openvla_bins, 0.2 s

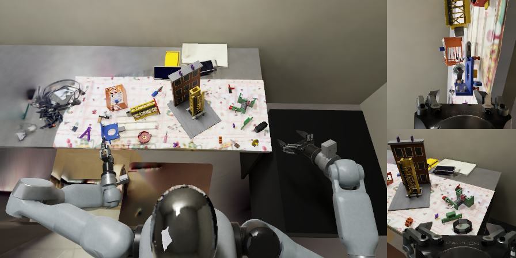R 409 26 1063, -35 -43 83, 91 -37 20, 101. L -453 74 1249, -27 -81 53, 4 54 84, 66. Camera 1221, 0 -43 -90

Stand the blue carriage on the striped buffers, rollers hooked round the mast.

128 128 128 128 128 128 255 125 133 131 128 127 127 168
